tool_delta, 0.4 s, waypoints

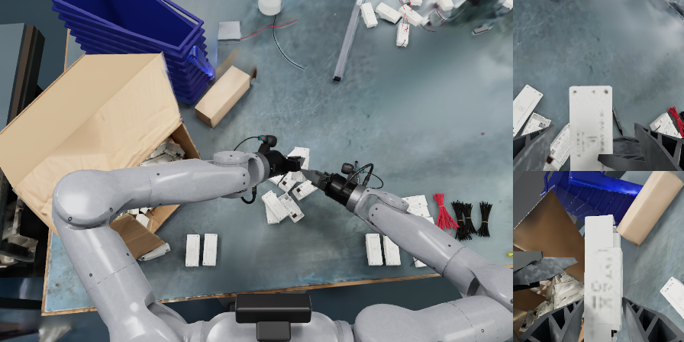R 148 1012 389, -78 26 56, 49 81 32, 26. L 115 975 405, 63 65 42, 77 -53 -34, 57. Camera 1220, 1 93 36, 100 -1 0

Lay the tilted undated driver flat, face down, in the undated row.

R500500500500500500483 L499497539497500499465
